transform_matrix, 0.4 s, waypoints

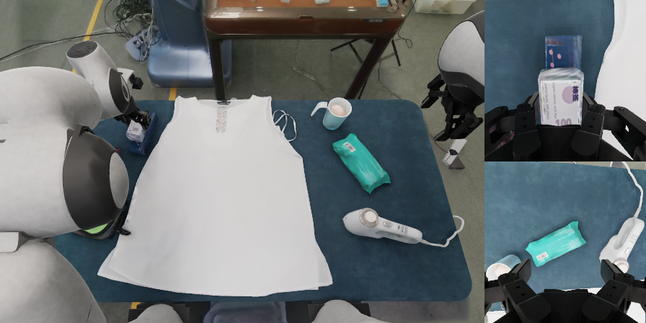R 466 -444 306, -5 -1 -100, -100 -2 5, 85. L 621 364 71, -1 0 -100, -21 -98 0, 47. Camera 151 3 837, 39 0 -92, -2 -100 -1
right matrix: 0.017 -0.999 -0.049 0.466 -1.000 -0.016 -0.009 -0.444 0.008 0.049 -0.999 0.306; gripper: 0.085
left matrix: 0.978 -0.210 -0.013 0.621 -0.210 -0.978 0.000 0.364 -0.013 0.003 -1.000 0.071; gripper: 0.047

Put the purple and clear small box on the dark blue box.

right matrix: 0.017 -0.999 -0.049 0.466 -1.000 -0.016 -0.008 -0.444 0.007 0.049 -0.999 0.306
left matrix: 0.975 -0.221 -0.008 0.622 -0.222 -0.975 -0.019 0.361 -0.003 0.020 -1.000 0.066; gripper: 0.013
